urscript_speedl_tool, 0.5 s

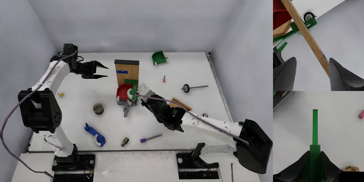R 87 714 393, -27 49 83, 73 -46 51, 11. L -161 654 522, 65 68 34, 10 -52 85, 40. Camera 852, 1 85 53, 100 -1 0

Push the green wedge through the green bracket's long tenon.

speedl(in_tool([-0.022, 0.088, 0.041, 0.00, 0.25, -0.41]), a=5) # right
rq_move(255) # right
speedl(in_tool([-0.007, 0.027, 0.000, 0.38, -0.09, -0.41]), a=5) # left
rq_move(145) # left
